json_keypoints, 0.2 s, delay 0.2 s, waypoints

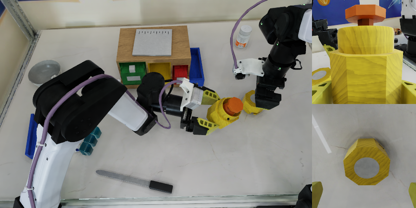R 335 -275 86, 0 0 -100, 96 -28 0, 92. L 246 -127 111, -28 -96 1, -96 28 -8, 64. Camera -41 14 619, 54 4 -84, -1 -100 -5
{"right": {"points": [335.0, -274.5, 206.1, 280.9, -259.0, 86.2, 388.5, -290.4, 86.0]}, "left": {"points": [279.8, -11.5, 110.4, 206.0, -115.0, 108.0, 286.3, -138.4, 114.8]}}

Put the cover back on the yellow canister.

{"right": {"points": [333.2, -274.9, 208.1, 279.9, -258.3, 87.9, 388.2, -289.8, 88.4]}, "left": {"points": [278.6, -11.9, 110.1, 225.3, -121.5, 109.1, 266.9, -133.2, 112.6]}}
